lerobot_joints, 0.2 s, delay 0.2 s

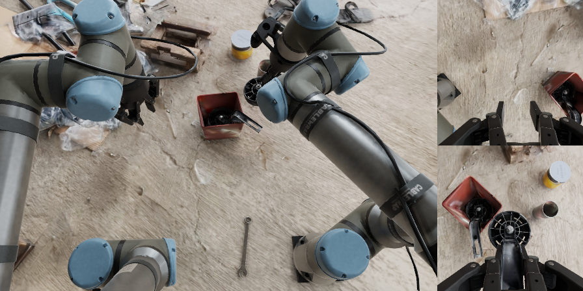R joints -58 -80 -109 -66 89 -17, 478 -168 300, 25 13 -96, 74 -67 10, 26. L joints -91 -70 -104 -97 89 -55, 344 171 344, 0 -1 -100, 81 -59 1, 42. Camera -41 -8 999, 41 -1 -91, -3 -100 -1
{"right_j1.pos": -57.8, "right_j2.pos": -80.2, "right_j3.pos": -108.9, "right_j4.pos": -66.4, "right_j5.pos": 89.4, "right_j6.pos": -16.6, "right_grip.pos": 30, "left_j1.pos": -90.7, "left_j2.pos": -70.4, "left_j3.pos": -104.1, "left_j4.pos": -96.6, "left_j5.pos": 89.0, "left_j6.pos": -54.7, "left_grip.pos": 48}

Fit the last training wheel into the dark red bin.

{"right_j1.pos": -47.5, "right_j2.pos": -92.3, "right_j3.pos": -88.2, "right_j4.pos": -86.6, "right_j5.pos": 89.1, "right_j6.pos": -18.7, "right_grip.pos": 0, "left_j1.pos": -90.7, "left_j2.pos": -70.4, "left_j3.pos": -104.1, "left_j4.pos": -96.6, "left_j5.pos": 89.0, "left_j6.pos": -54.7, "left_grip.pos": 48}
